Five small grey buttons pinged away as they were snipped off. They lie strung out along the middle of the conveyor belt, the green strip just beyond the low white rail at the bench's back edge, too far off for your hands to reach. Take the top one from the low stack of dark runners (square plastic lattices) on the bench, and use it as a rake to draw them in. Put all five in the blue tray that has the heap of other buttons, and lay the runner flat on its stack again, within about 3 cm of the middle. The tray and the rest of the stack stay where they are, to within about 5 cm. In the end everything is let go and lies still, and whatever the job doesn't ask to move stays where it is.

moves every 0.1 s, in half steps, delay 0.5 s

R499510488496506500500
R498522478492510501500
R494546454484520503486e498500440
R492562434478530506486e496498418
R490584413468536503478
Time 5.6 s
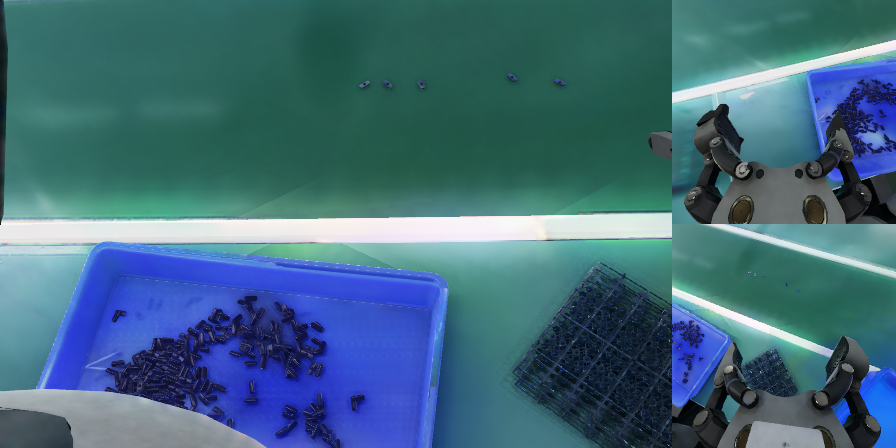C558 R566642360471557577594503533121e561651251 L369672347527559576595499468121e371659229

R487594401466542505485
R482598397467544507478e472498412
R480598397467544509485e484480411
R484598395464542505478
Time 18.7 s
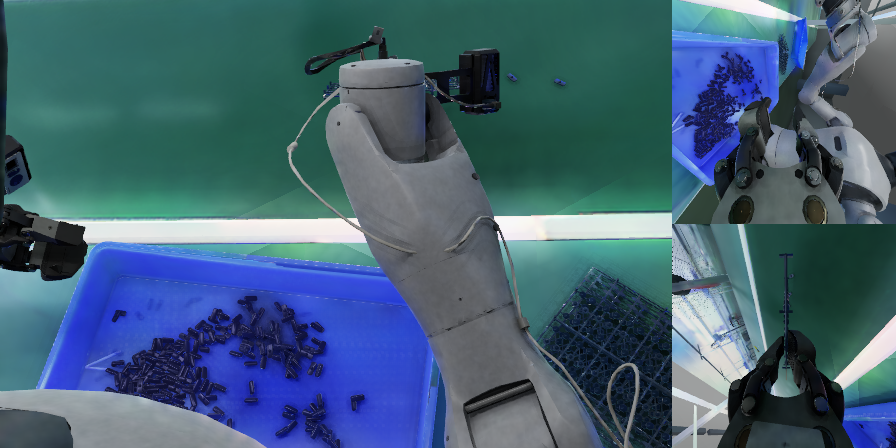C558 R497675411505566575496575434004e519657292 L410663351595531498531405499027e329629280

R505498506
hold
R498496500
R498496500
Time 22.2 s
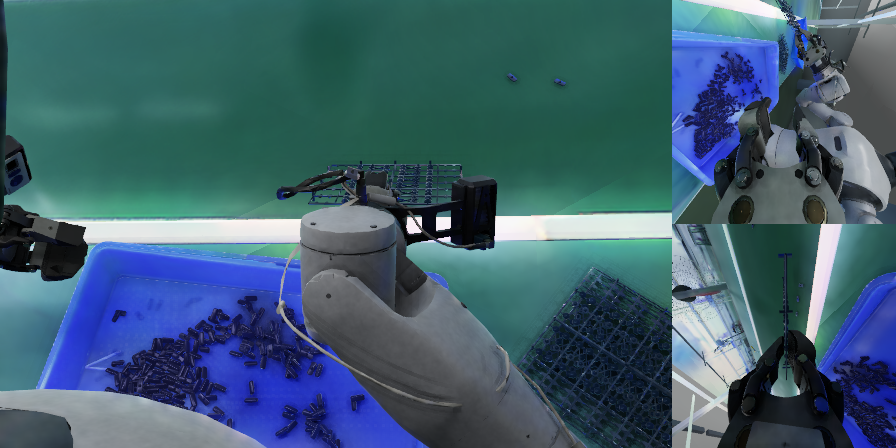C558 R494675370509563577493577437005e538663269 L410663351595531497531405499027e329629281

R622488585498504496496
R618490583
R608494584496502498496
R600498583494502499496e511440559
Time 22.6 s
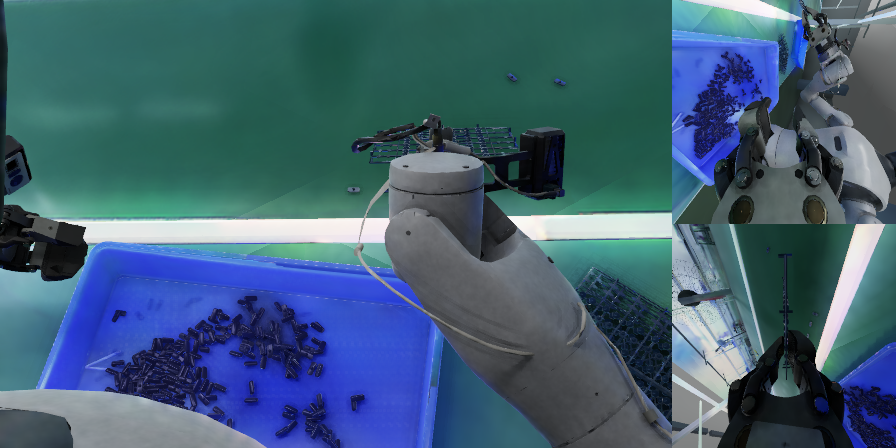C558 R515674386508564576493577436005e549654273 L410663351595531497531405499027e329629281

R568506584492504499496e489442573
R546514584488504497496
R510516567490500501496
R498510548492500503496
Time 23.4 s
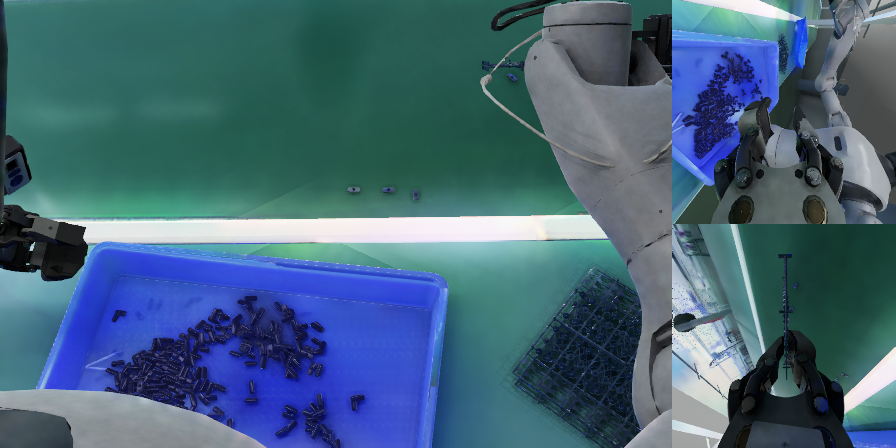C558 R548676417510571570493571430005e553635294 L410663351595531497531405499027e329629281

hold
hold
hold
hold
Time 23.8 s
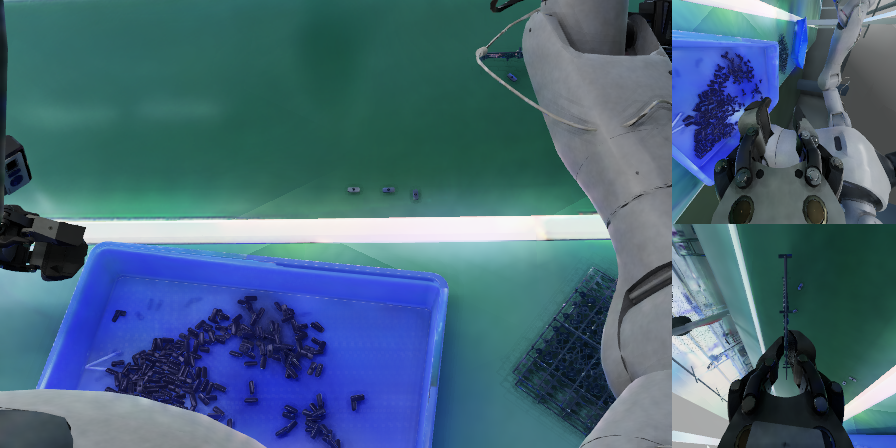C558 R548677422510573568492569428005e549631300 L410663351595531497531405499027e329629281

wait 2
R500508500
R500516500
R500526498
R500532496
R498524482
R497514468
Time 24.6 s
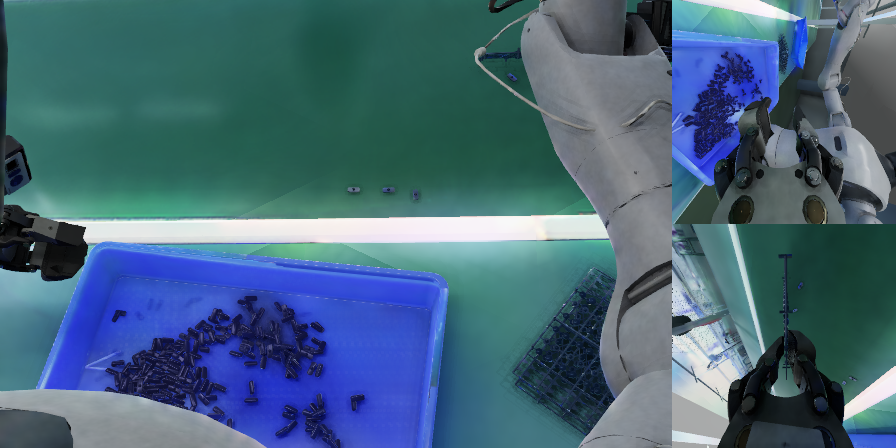C558 R548677422510573568493569428005e548631300 L410663351595531497531405499027e329629281

R499510448496500500496e541508460
R500506436e550504451
R505504421496500496496
R502506409494500499496
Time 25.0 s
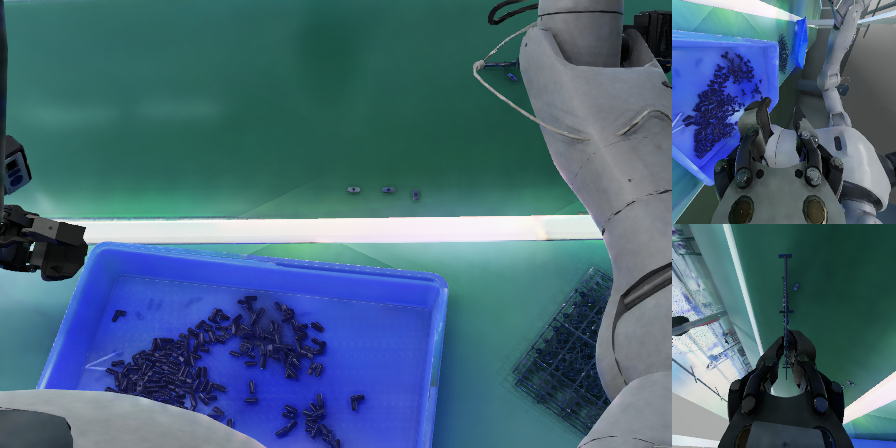C558 R547681421510572568493569428005e549633299 L410663351595531497531405499027e329629281

R499506404
R501504403496500498496
R499504404494500499496e552480431
R499504404e550468433
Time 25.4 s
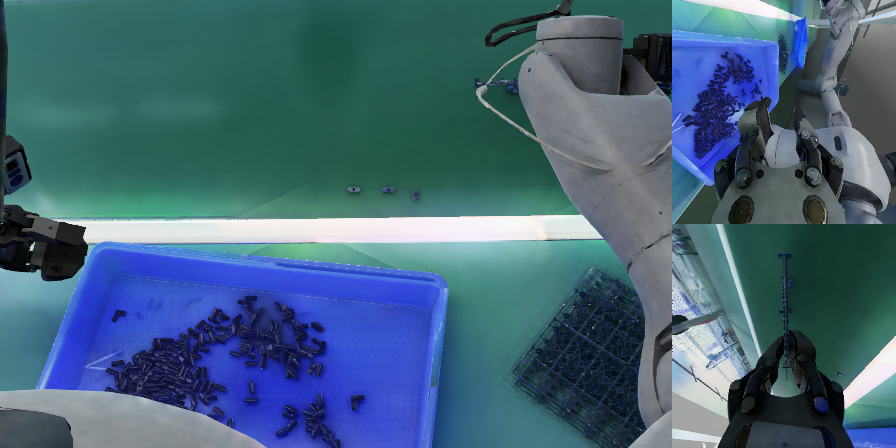C558 R546681411509573568492568427005e555635292 L410663351595531497531405499027e329629281

R501504405
R501506405494498499496
R501504422494498499496
R504502437
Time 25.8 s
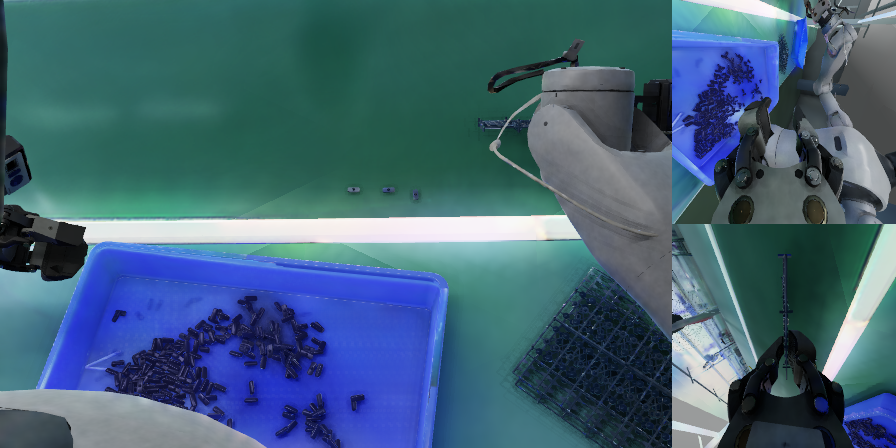C558 R544681391509575566491566426005e566635276 L410663351595531497531405499027e329629281

R504490457502500498496
R503478472506500497496
R511462465520496498496
R518454452532490499496
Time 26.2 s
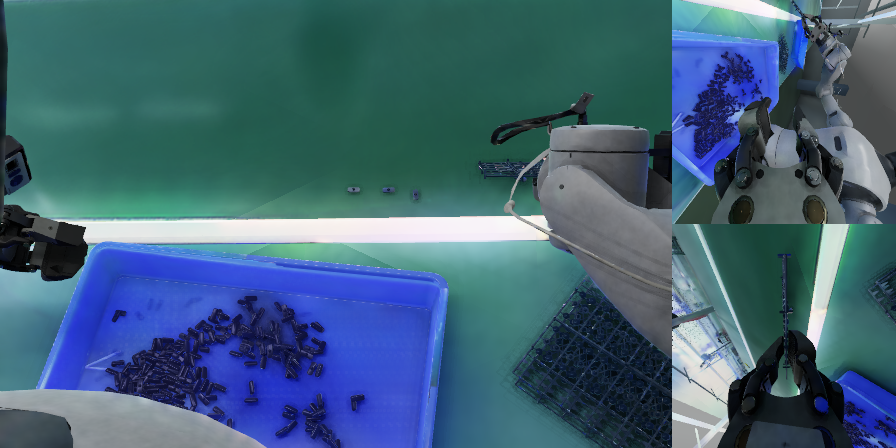C558 R543680376509576564492565424005e573629266 L410663351595531497531405499027e329629281

R546480428532476501496
R566500414532462501496
R591518399528458497496
R593522399526458500496
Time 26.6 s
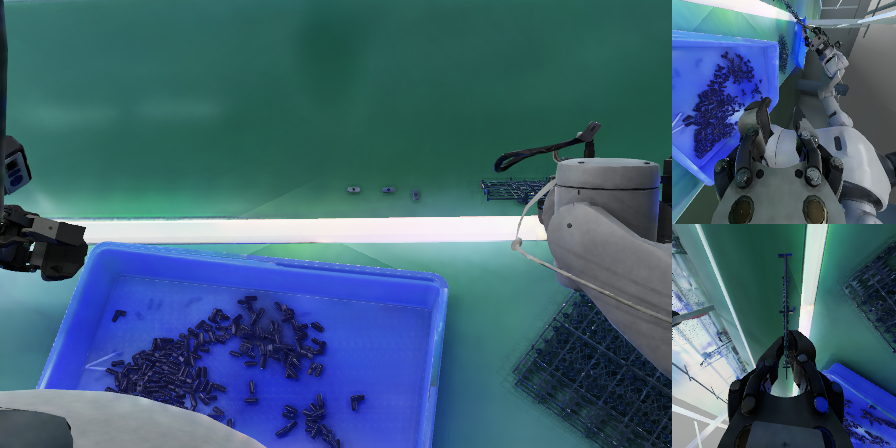C558 R542677368508573568493569428005e577621258 L410663351595531497531405499027e329629281

R595524403526458502496
R590522409528458503496
R574534415522460502496
R557548418516462503496
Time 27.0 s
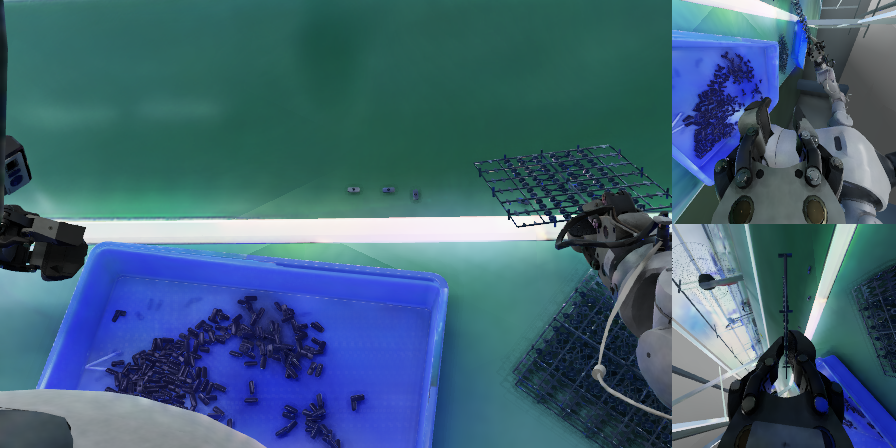C558 R548670356486549586501587451005e581595244 L410663351595531497531405499027e329629281

R533562425508466501496
R520574430500468500496
R507558449500476500496
R507540467500486500496
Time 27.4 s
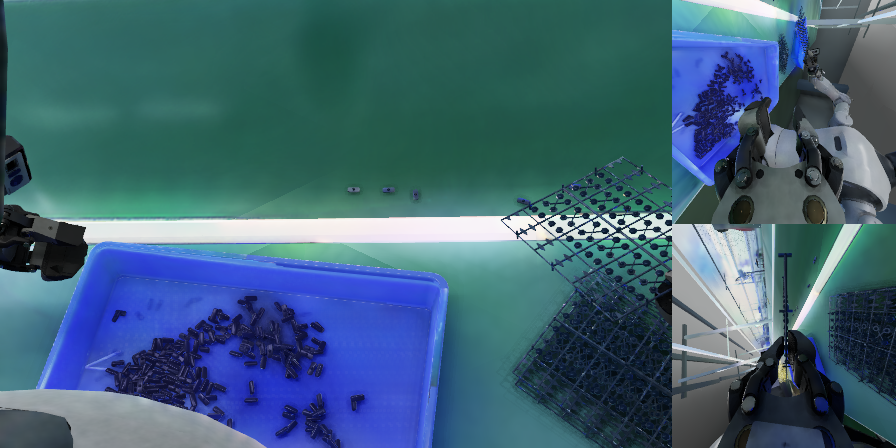C558 R564673336455528585511596474005e580589242 L410663351595531497531405499027e329629281

R503520486500494500496
R504508498
hold
hold
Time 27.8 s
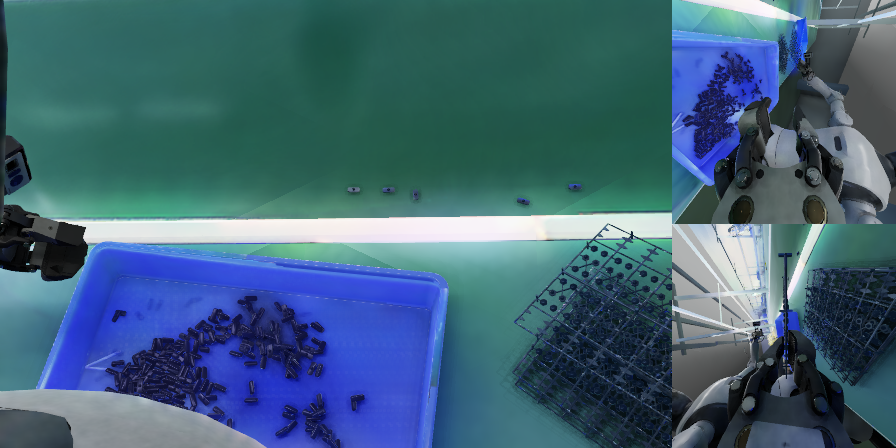C558 R569684320434523571515597482005e581603244 L410663351595531497531405499027e329629281

hold
hold
R500506500
R500514498
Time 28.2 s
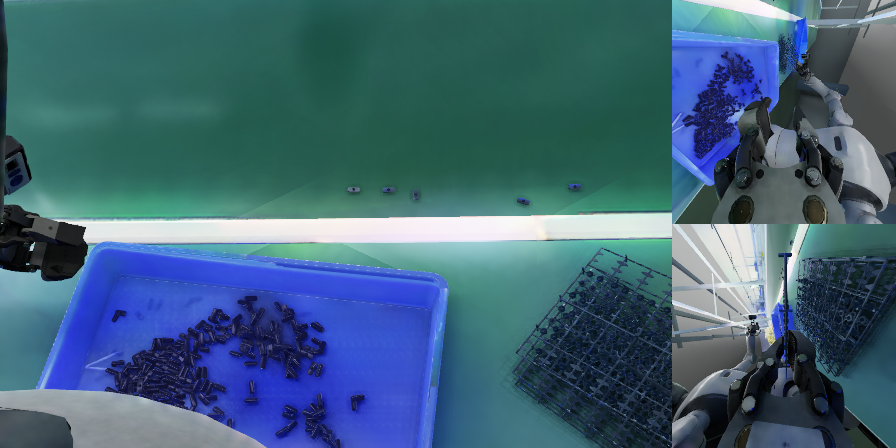C558 R570688317431523568516597483005e581609245 L410663351595531497531405499027e329629281

R498528496498498498496
R498538496496498496496
R498536500487498485514
R498528502478500476509
R502514502475500470518
R502510500473500468512
R511502493480500476512
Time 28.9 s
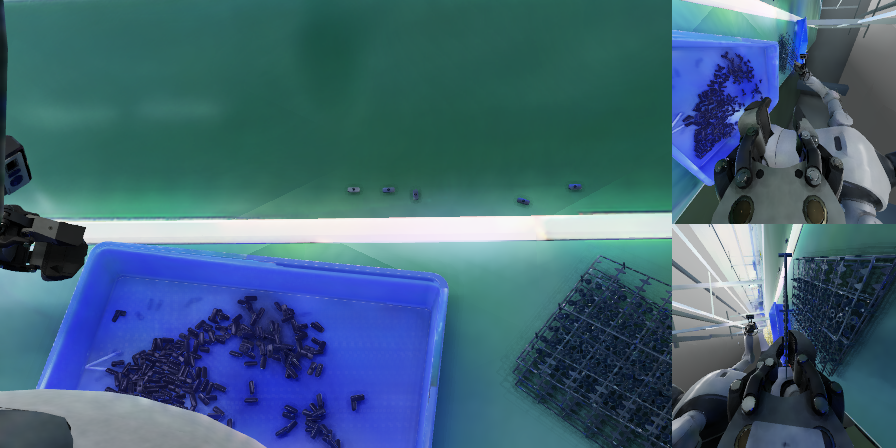C558 R570693317431525567518597482005e581609245 L410663351595531497531405499027e329629281

R521498486489498485506
R534494475495500490500
R539488470
R537466470
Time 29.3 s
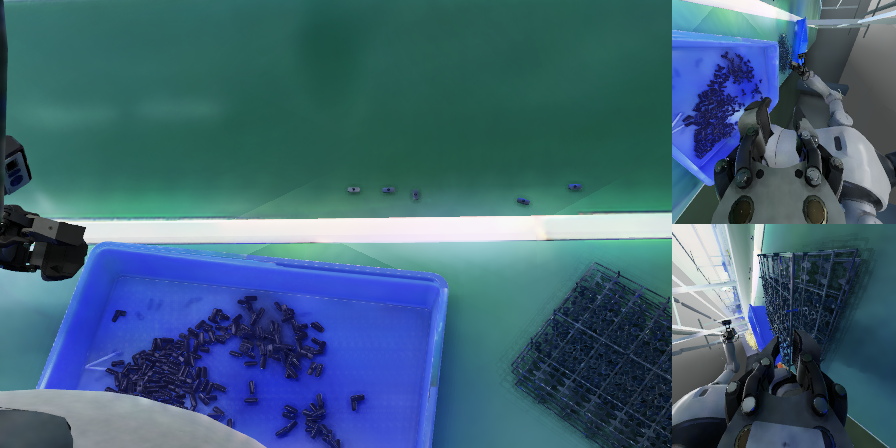C558 R569700316437549561534587466021e581605245 L410663351595531497531405499027e329629281

R528442479
R511444515497494488500
R496458547496490478500
R477476595497484470500
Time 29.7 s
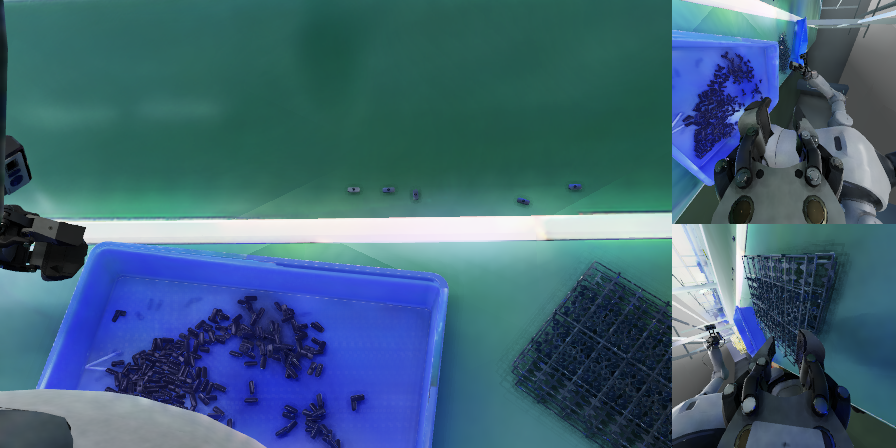C558 R574699312442558557543581460029e581596243 L410663351595531497531405499027e329629281

R467496618495480462500
R454502637498478462500
R451504639498478462500
R447502640499478464500
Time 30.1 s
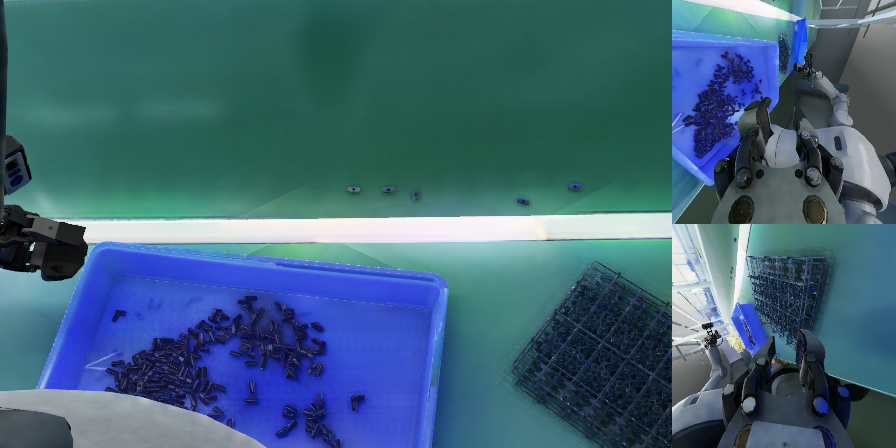C558 R577691312444564553548577458029e580591242 L410663351595531497531405499027e329629281

R443502644501478466500
R441502646501478466500
R437500646499478468500e438614632
R439502644497480468500e425578644
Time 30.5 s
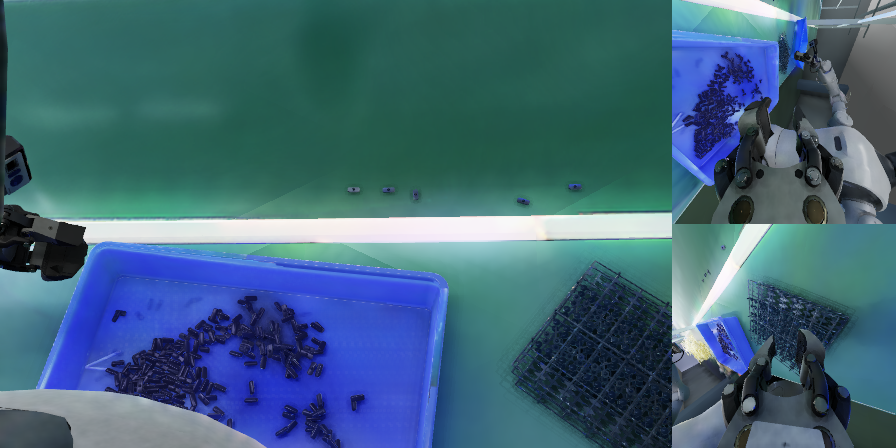C558 R571694337463584539577551463029e580602247 L410663351595531497531405499027e329629281

R439506640497480468500
R447520619498484474500
R453530601499488484500
R472534563497494492500
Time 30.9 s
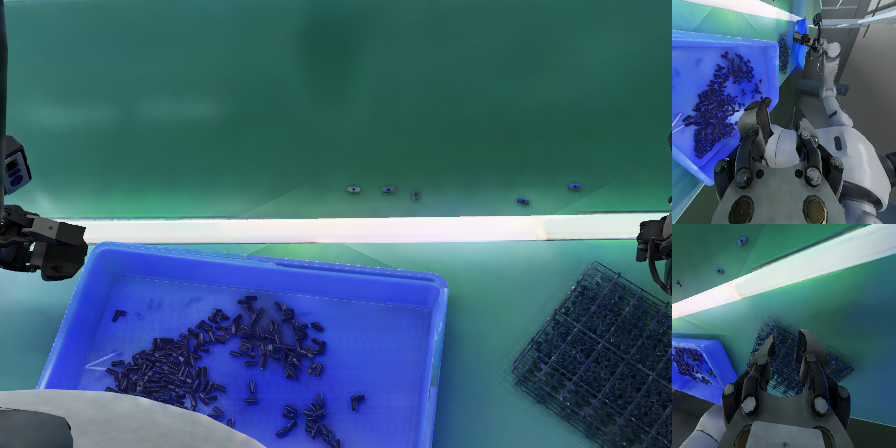C558 R564697362484594530594523476029e573624265 L410663351595531497531405499027e329629281

R479528538
R495516516
R499504506
R500498504
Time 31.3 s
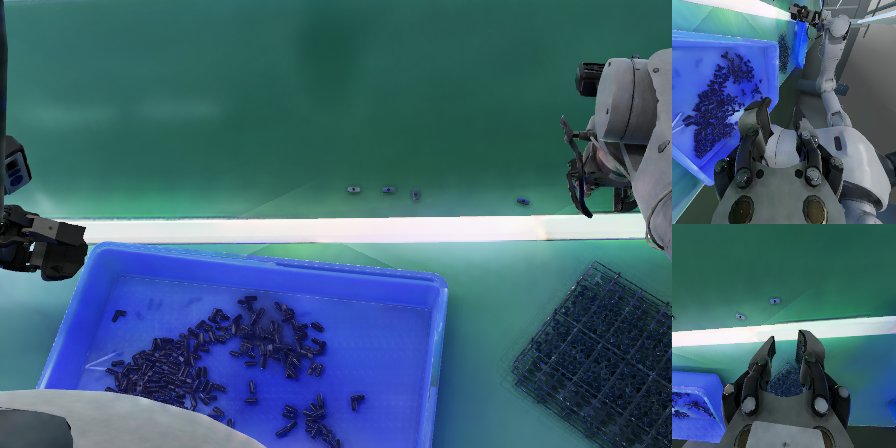C558 R555703385500596527599504486029e559633288 L410663351595531497531405499027e329629281

hold
hold
hold
R503510512
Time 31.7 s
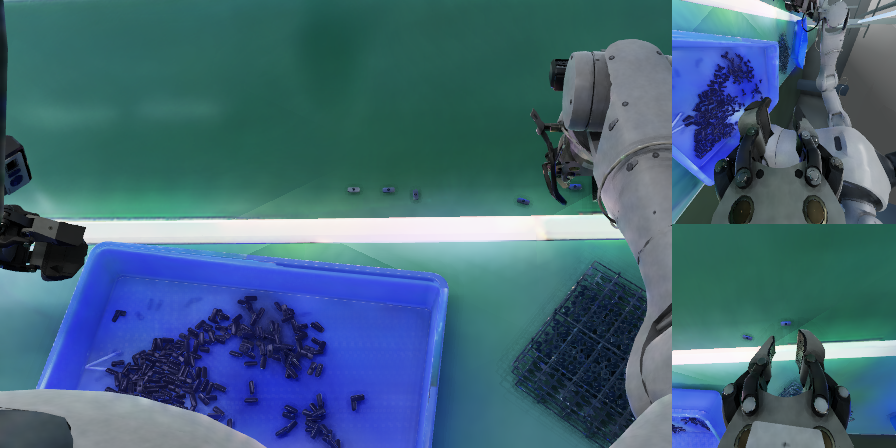C558 R553707390500597526599503487029e552633296 L410663351595531497531405499027e329629281

R504522522
R500530518
R497530510
R498524502
R500514500
R500506500500502500471
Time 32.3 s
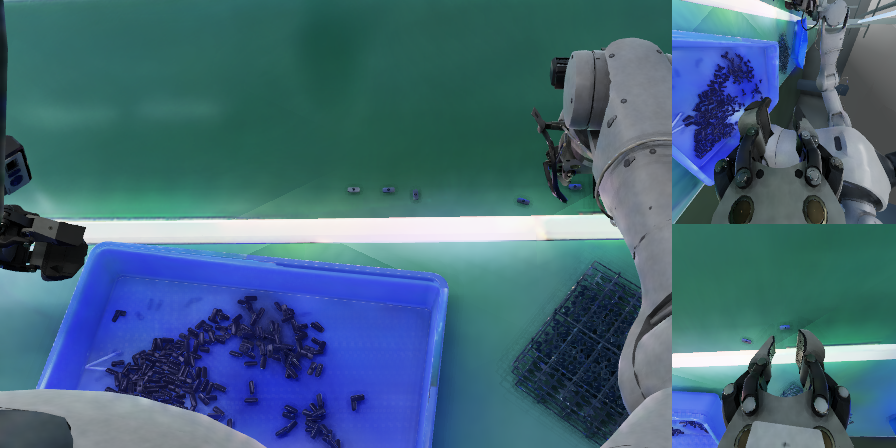C558 R553708392500596527599503487029e551633298 L410663351595531497531405499027e329629281

R500504500502502500471
R500496498500500500483
R502490496500500500487
R504470498500500500487
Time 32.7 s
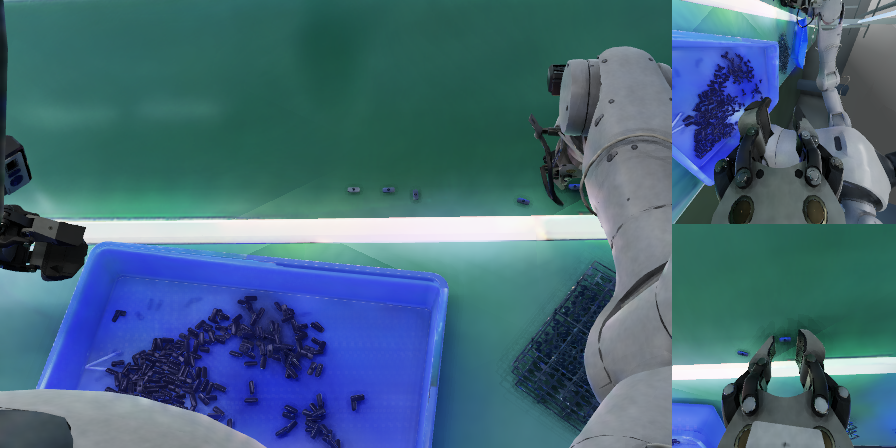C558 R553713394500596526599503487029e546633301 L410663351595531497531405499027e329629281

R504454498500500500487
R506466501
R504486504
hold
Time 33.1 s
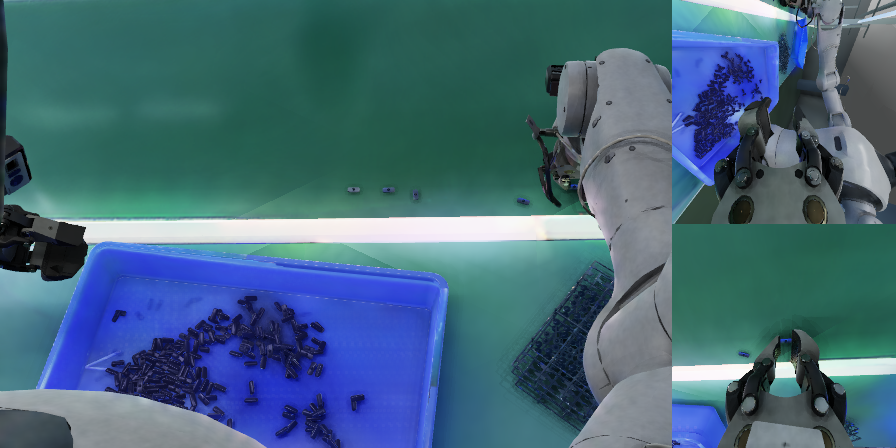C558 R553713394501596527599503487014e546634301 L410663351595531497531405499027e329629281

hold
hold
hold
R485494485500498500490
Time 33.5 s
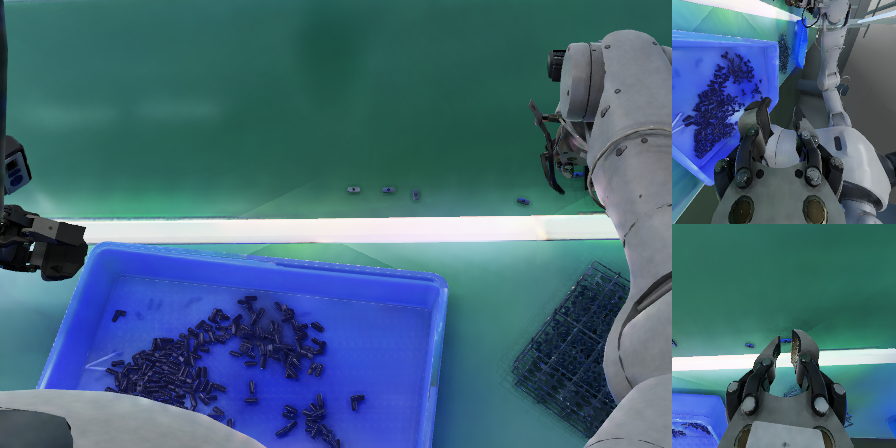C558 R553707394501596527599503487014e549632299 L410663351595531497531405499027e329629281

R467488473500492500490
R435480452500482500490
R414474434502478500490
R400470423502474500490
R400470419502474500490
R396470421502474500490
R396472419502472500490
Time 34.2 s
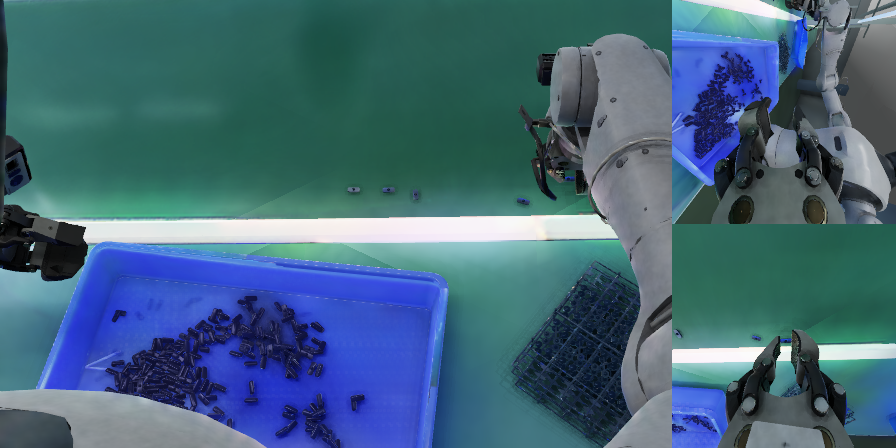C558 R546704389499596527600503492014e554634294 L410663351595531497531405499027e329629281

R396472421502474500490
R398472421502476500490
R394482419502482500490e504492502
R392492420500488500490e495496513
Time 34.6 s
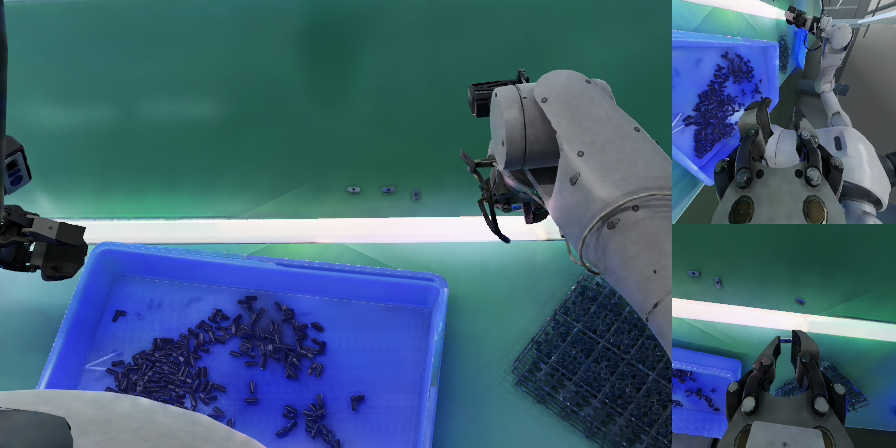C558 R527698375495596528600503507014e561635285 L410663351595531497531405499027e329629281

R392500422500492500490
R386504422
R399526429
R412544440498494502490
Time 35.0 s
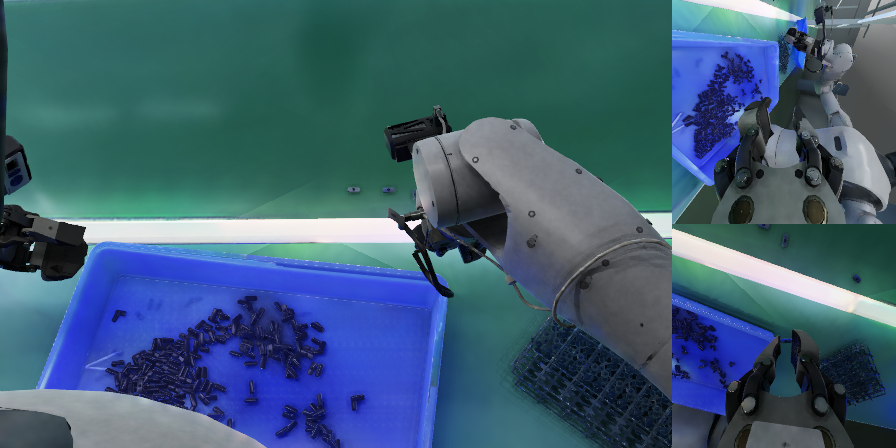C558 R503692357490595528597503524014e562636282 L410663351595531497531405499027e329629281

R440568455e468532505
R455584466e471538491
R476572476498500498514
R482552480498500500514
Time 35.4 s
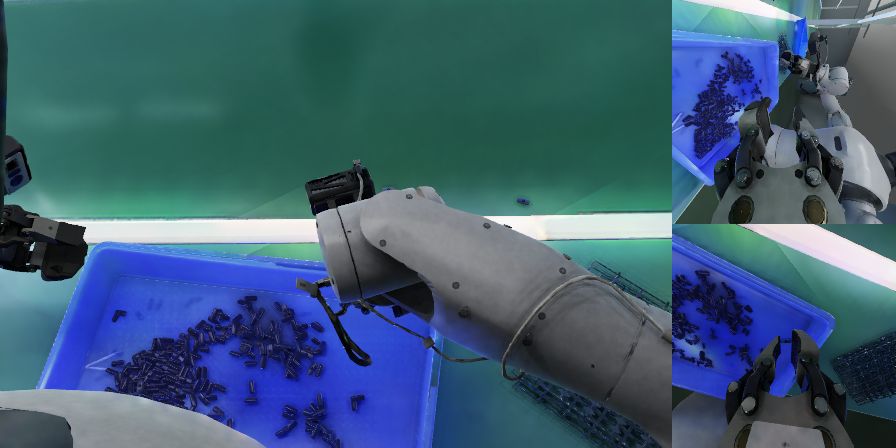C558 R486693344490595529597503526014e559637285 L410663351595531497531405499027e329629281

R493508495500498500512
R504480500
R518436520
R531410529
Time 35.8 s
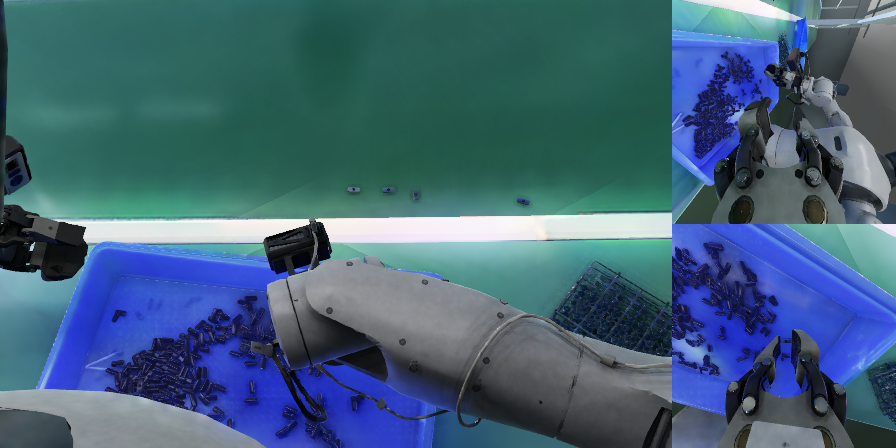C558 R475706336489595528596503527015e553644286 L410663351595531497531405499027e329629281

R553418553e533460505
R568438566
R592468580
R603484591
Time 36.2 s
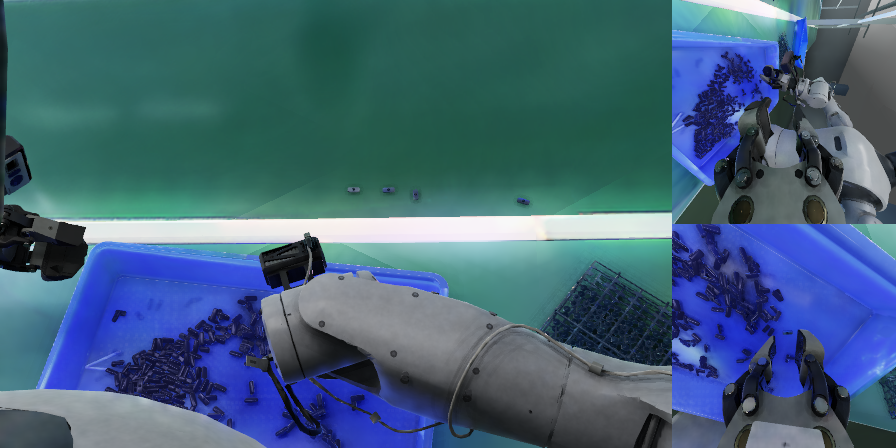C558 R474706335489596527596503528027e553644285 L410663351595531497531405499027e329629281

R611500590500518500500
R610504586500530500500e514474503
R606516583498546500500e501482514
R608522584498556498500
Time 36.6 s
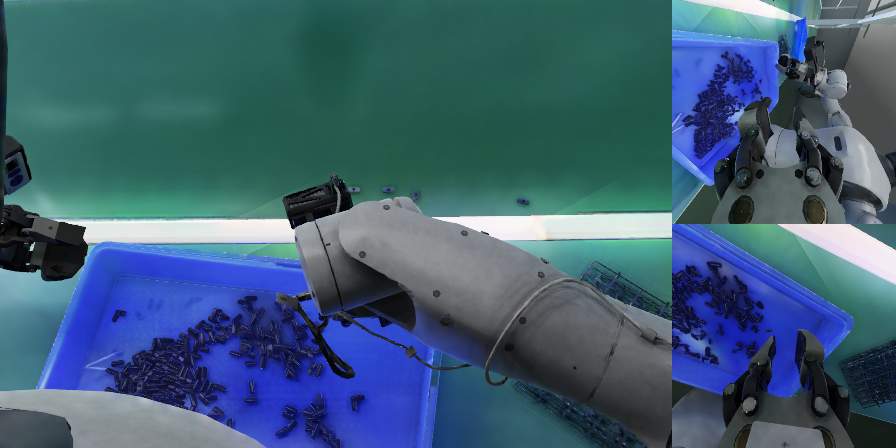C558 R485693345488596527595504530027e558637286 L410663351595531497531405499027e329629281

R598526579498558498500
R592526580498558500500
R579536569498542500500
R566546558498528500500
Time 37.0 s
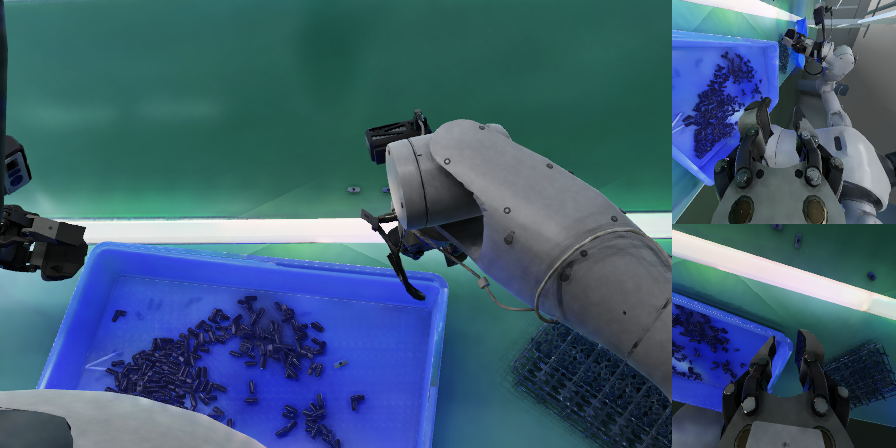C558 R506693363492596528599504514027e562633286 L410663351595531497531405499027e329629281

R540542537498514502500
R520532522
R505516512
R500506502
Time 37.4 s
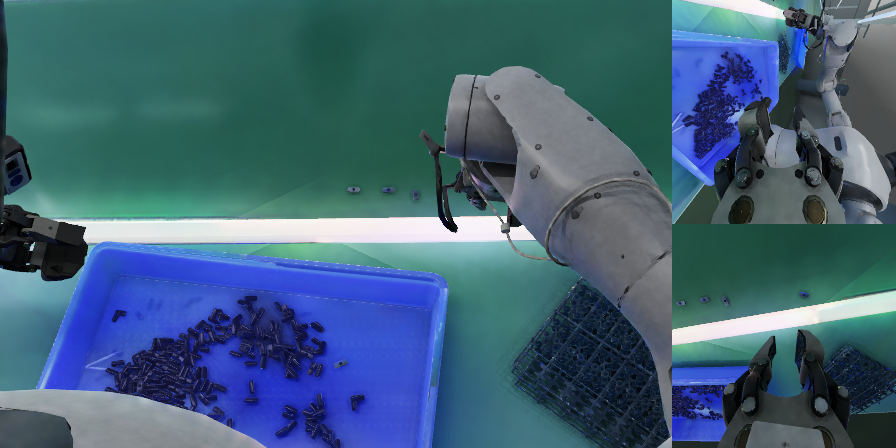C558 R527699380504596527597503474027e557633291 L410663351595531497531405499027e329629281

R496500500
hold
hold
R501514510
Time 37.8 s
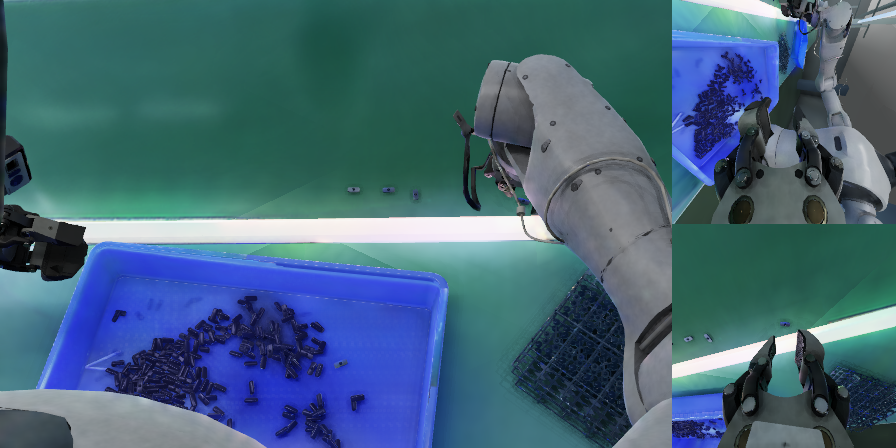C558 R535706387506596526594503465027e552635295 L410663351595531497531405499027e329629281

R504526520500496500500
R501532516
R499530508
R498522502
R498516498
R498506500500500500472
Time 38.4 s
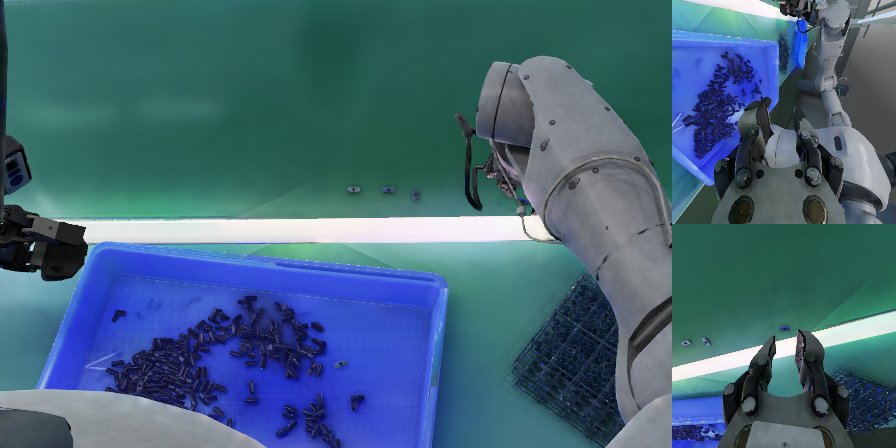C558 R536708388506596526594503466027e550636296 L410663351595531497531405499027e329629281

R498506498500500500472
R498498498500500500485
R498492496498500500486
R500472498500500500486
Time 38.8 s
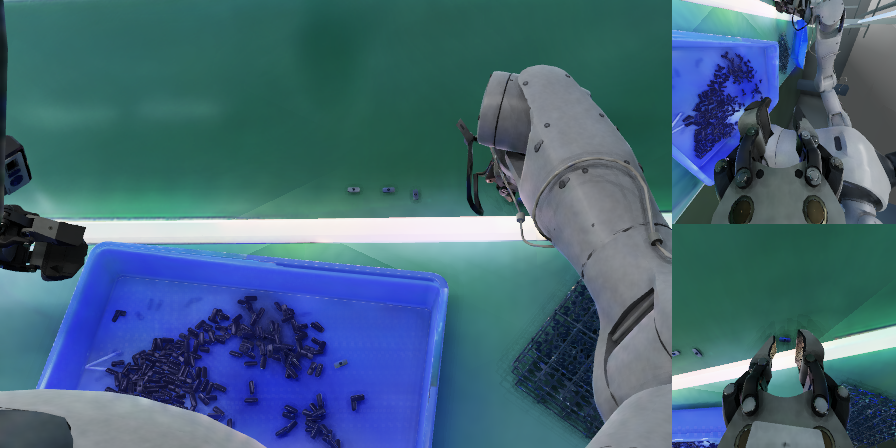C558 R536713390506596526594503467027e547637298 L410663351595531497531405499027e329629281

R502452502500500500486
R504464504
R506486503
R504500500
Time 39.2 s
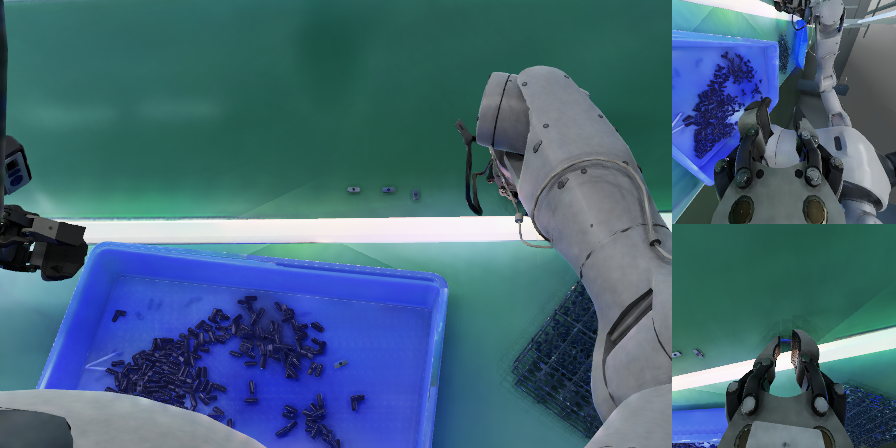C558 R535713390506596526594504466014e547636298 L410663351595531497531405499027e329629281

hold
hold
R486492483502492498490
R471484469502484498490
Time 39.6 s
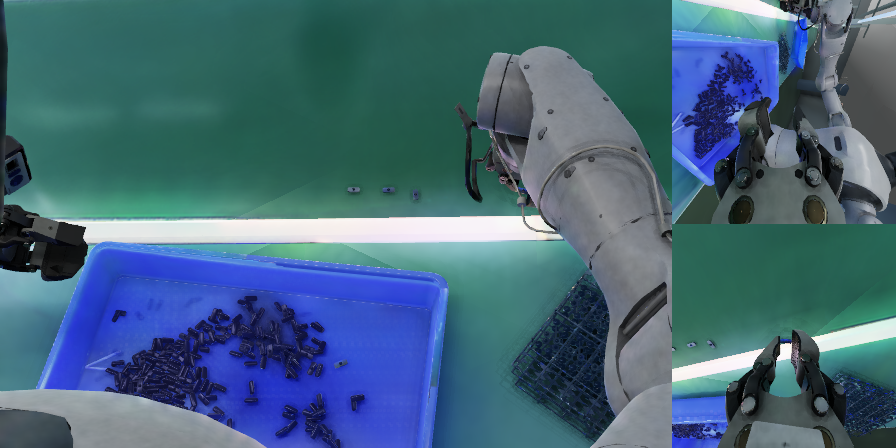C558 R535707390505596526594504467014e549635298 L410663351595531497531405499027e329629281

R442474439502470500490
R424464419502458500490
R415458407502454500490
R417456407504454498490
R415460407504456498490
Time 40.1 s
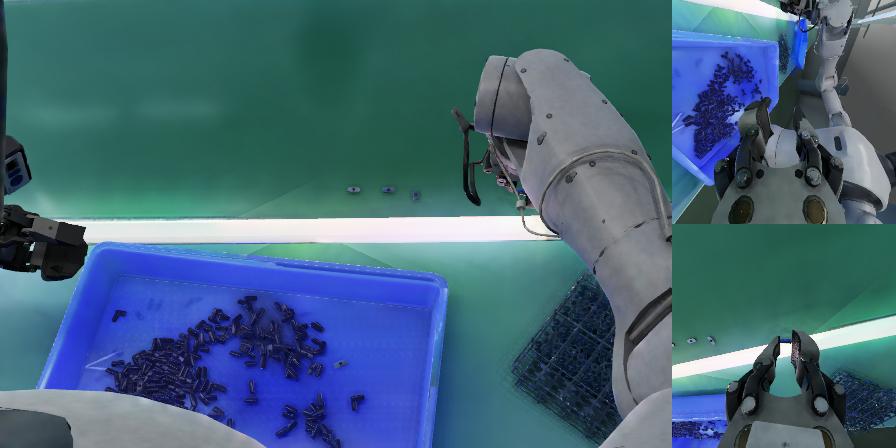C558 R533705388505596527595504470014e551635296 L410663351595531497531405499027e329629281

R411464404502460500490
R409480404500474500490
R409496404500486500490
R407512404500492500490
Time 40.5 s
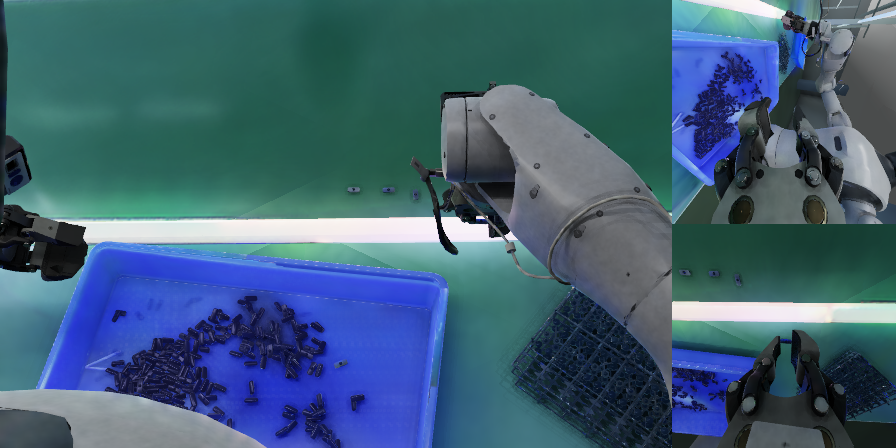C558 R517697372497596529600504499014e560634287 L410663351595531497531405499027e329629281

R407520408
R425548427
R443574445
R464582459
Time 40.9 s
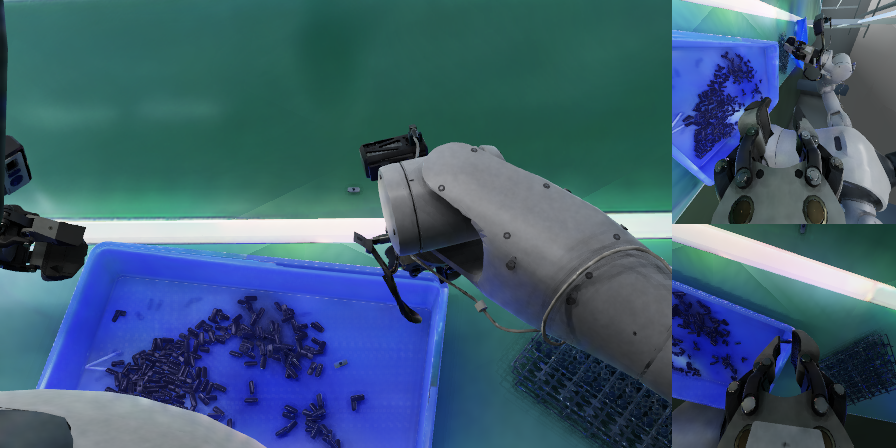C558 R499692352491595529598503521014e564633283 L410663351595531497531405499027e329629281

R473576468
R487544485498500500514
R493516493498500500514
R501466514500500500511
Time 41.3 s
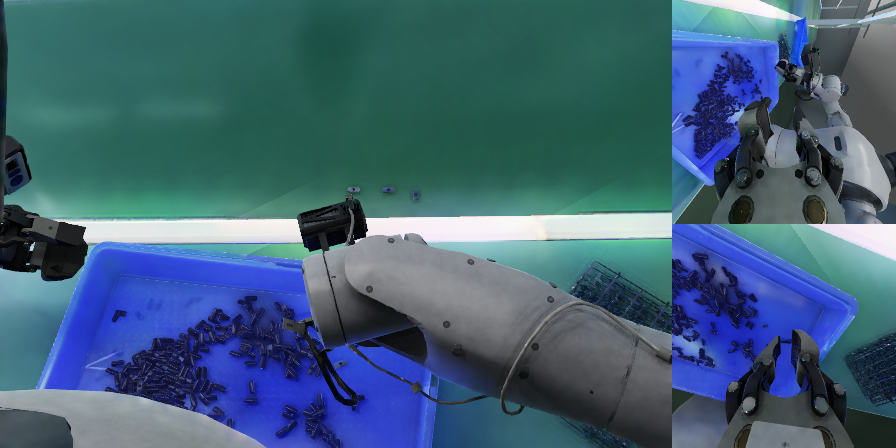C558 R484698337491595530597502523014e560638283 L410663351595531497531405499027e329629281

R506432526
R513412557e506472524
R521414572e505470528
R531440600
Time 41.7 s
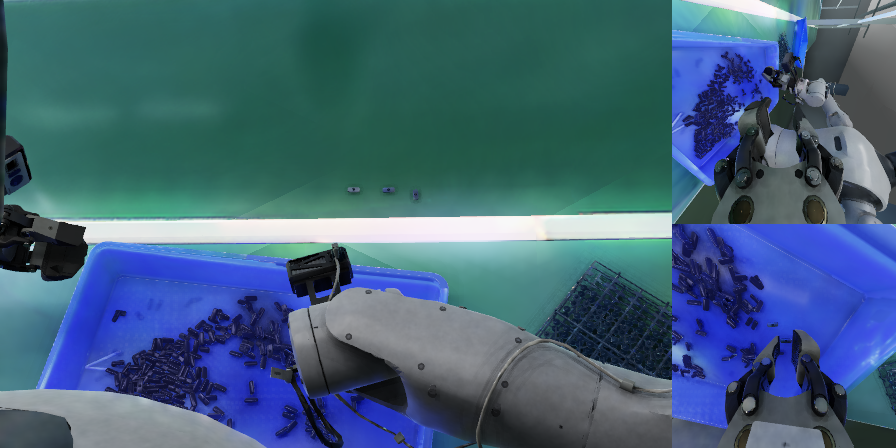C558 R480710332491595529597503523020e557643281 L410663351595531497531405499027e329629281

R537466621
R544494630500512500500
R544508630500518502500
R542522627498526500495
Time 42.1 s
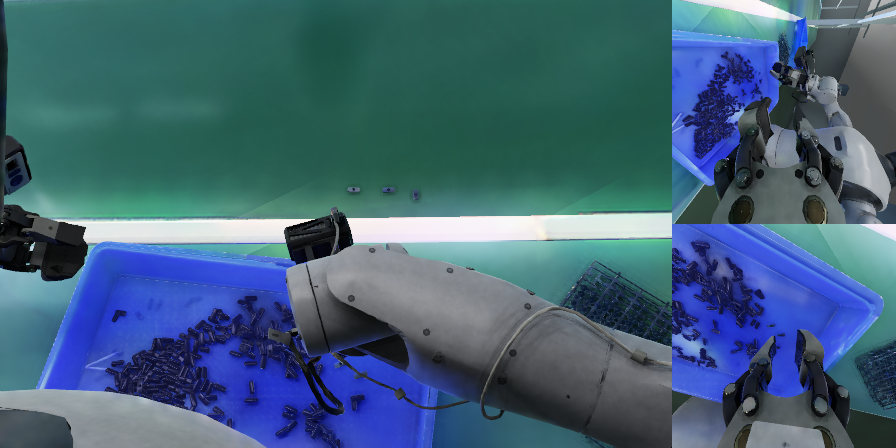C558 R482698338491596527597503524027e557639285 L410663351595531497531405499027e329629281

R541532623496532500495e441490558
R532542606496524500495e439490552
R531550592498516498500
R515546559498508500500
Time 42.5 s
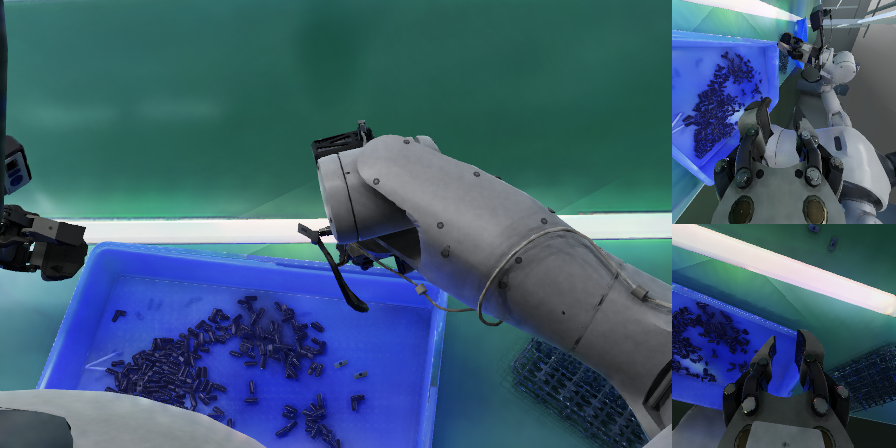C558 R490693362492596528598503520027e554636292 L410663351595531497531405499027e329629281

R507534533
R499514516
R498502504
R496498502
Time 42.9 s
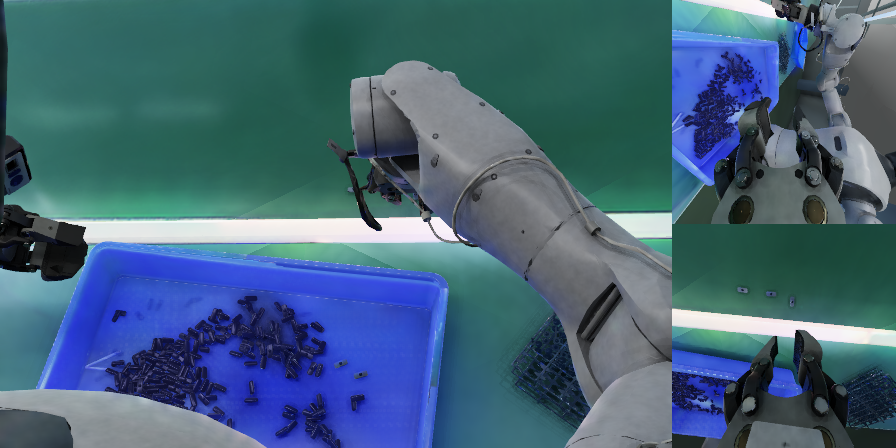C558 R499701386497596527600503502022e543635302 L410663351595531497531405499027e329629281

R496498502
R496498502
R496498502
hold
